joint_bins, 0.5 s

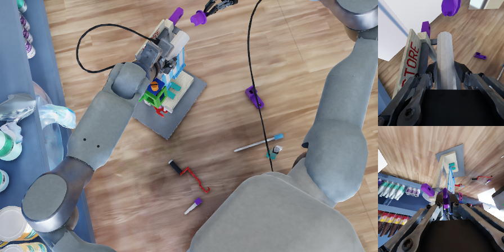R joints 37 26 -98 50 -125 -25 70, 539 -473 403, 24 58 -78, -97 16 -17, 12. L joints -16 -89 71 -66 -66 30 12, 538 -307 365, 21 -66 -72, -98 -17 -14, 43. Camera 116 44 1433, 19 -20 -96, -72 -69 0

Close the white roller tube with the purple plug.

125 154 122 116 105 112 127 0 128 128 128 128 128 128 128 0
